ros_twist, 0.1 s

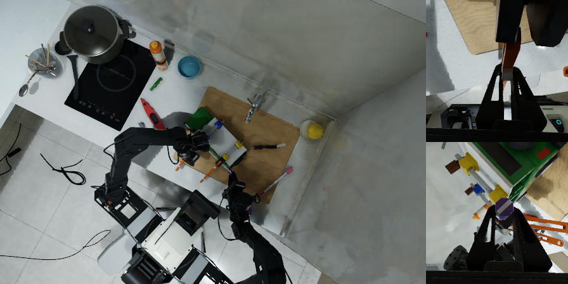R 343 -14 165, 60 61 -52, -68 5 -73, 17. L 291 187 125, -1 -5 -100, -2 -100 5, 8. Camera 237 8 1458, 12 10 -99, 65 -76 1

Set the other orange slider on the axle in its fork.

right_twist: {linear: {x: 0.000, y: 0.000, z: 0.000}, angular: {x: 0.00, y: 0.00, z: 0.00}}
right_gripper: {position: 0.000}
left_twist: {linear: {x: 0.013, y: 0.005, z: 0.008}, angular: {x: -0.02, y: 0.00, z: 0.02}}
left_gripper: {position: 0.000}
